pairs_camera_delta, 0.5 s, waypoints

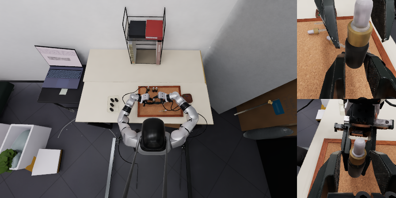R 45 12 957, -89 20 40, -5 -93 35, 38. L 40 24 993, 93 21 31, -9 93 -36, 22. Camera 1045, -1 -36 -93

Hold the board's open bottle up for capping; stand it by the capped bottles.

R: position x=+1 y=-4 z=-6 rotation rx=+1.0 ry=-0.8 rz=-0.4 grip=-5 | L: position x=+0 y=+0 z=+0 rotation rx=+0.0 ry=+0.1 rz=+0.0 grip=-22
